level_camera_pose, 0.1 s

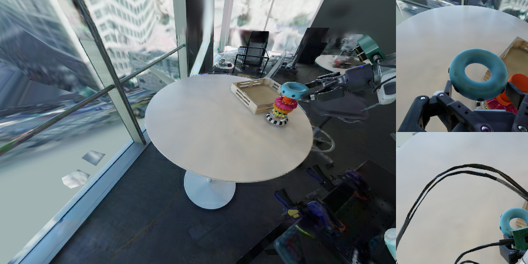R 401 257 459, -68 60 43, 52 -3 86, 87. Camera 466, 1 72 69, 100 -2 0
R600564365432560543552497586087

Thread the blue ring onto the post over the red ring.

R606559373429558540548500588054
